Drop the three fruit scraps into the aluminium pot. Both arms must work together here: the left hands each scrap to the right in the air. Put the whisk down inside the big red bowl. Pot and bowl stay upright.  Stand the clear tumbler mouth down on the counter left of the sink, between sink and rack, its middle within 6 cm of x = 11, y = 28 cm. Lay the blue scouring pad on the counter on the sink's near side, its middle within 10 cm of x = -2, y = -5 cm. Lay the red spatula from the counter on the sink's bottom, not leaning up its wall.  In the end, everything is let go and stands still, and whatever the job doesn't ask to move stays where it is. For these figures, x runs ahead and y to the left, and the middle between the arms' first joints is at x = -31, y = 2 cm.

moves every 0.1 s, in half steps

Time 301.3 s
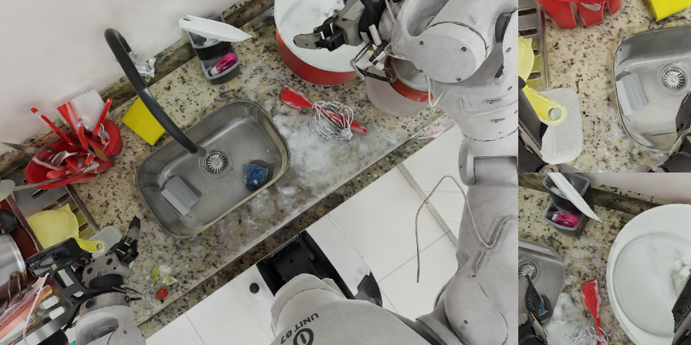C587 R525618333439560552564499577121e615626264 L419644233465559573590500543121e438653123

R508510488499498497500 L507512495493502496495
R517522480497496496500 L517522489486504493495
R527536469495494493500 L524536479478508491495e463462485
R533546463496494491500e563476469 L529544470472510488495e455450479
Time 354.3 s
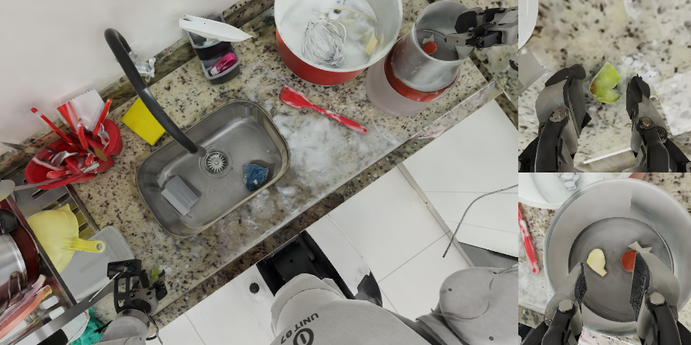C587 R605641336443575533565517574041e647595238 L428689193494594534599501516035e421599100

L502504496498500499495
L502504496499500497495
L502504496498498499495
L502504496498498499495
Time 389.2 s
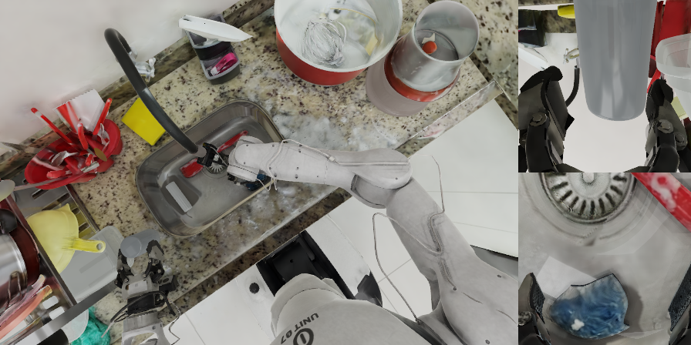C587 R481729274479598505536503593115e568647257 L424668219478535591403500477072e478657093

R536502482489534486500 L504498502
R537500481489532486500 L504480500506502501500
R533498479487532486500 L505464496508502502500
R536498478488532485500 L503450490513500505500
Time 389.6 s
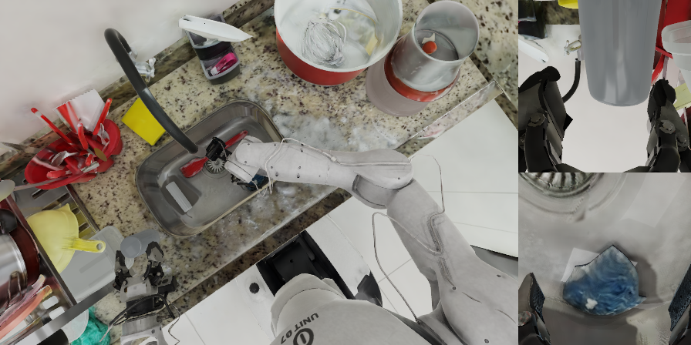C587 R488728271490599502558504581115e569648257 L425663219479530593403500477074e479656092

R538496479488532485500 L505442489518500505500
R534494477489528486500 L513446488521500504500
R531494480490524488500e504484513 L514456489521500506500
R522496484493516492500e503482515 L512472490515500506500
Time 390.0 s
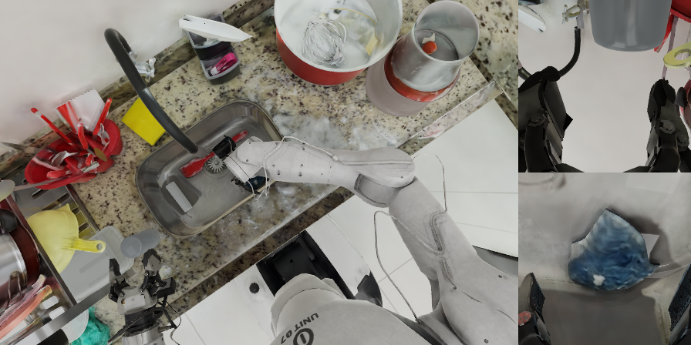C587 R494727266499600495573504568115e570647258 L427653217478516596403500478074e485655090

R515492501499510493500 L511478492513500502500
R509492500498508495500 L510478494513500502500
R508494497497506496500 L509482496512500504500
R505496498499504497500 L509486496510500503500
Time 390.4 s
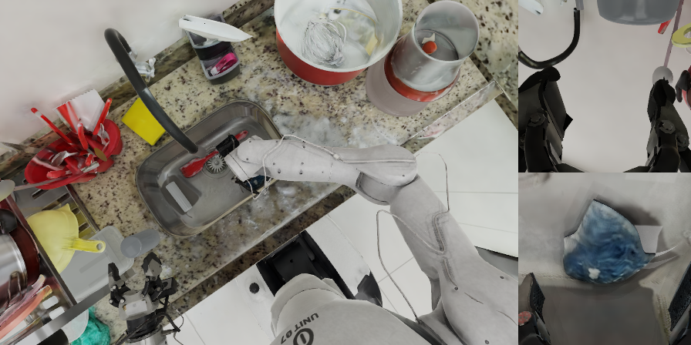C587 R496726266502600494577503564115e570645259 L428648216477507597403500477074e488654089

R505496498499504497500e497480514 L508490497506500501500
R503496499e496476516 L508490497506500501500
R503496508 L508488497508500502500
R502496505 L510488498508502502500
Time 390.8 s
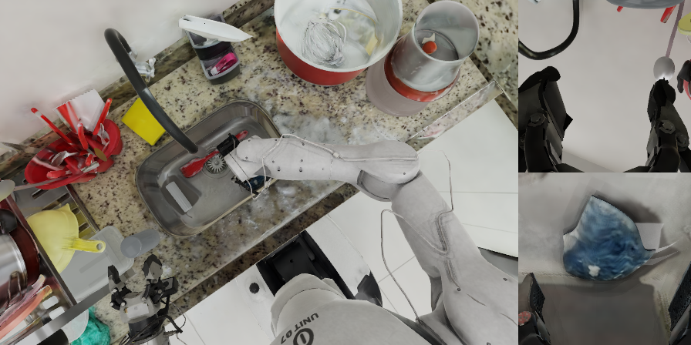C587 R496726265502600493578503563115e570643261 L430646215477501597403500477074e491653089

L507492499
L504498500
hold
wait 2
R505508491498494499500
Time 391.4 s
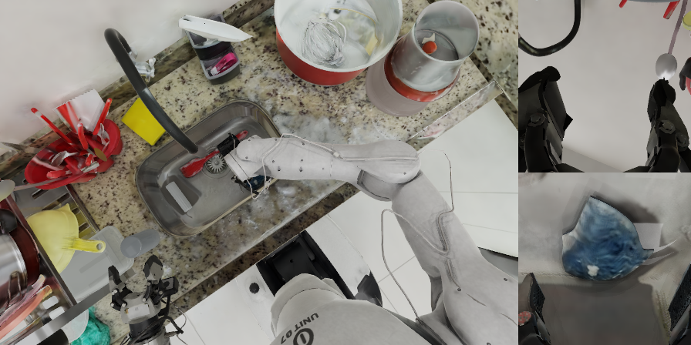C587 R496725266503600493577502563115e570643261 L430645215477500597403500477074e491653089

R511516483496488495500
R512534481496488495500
R508550484497490496500
R508550484496494498500e487508491
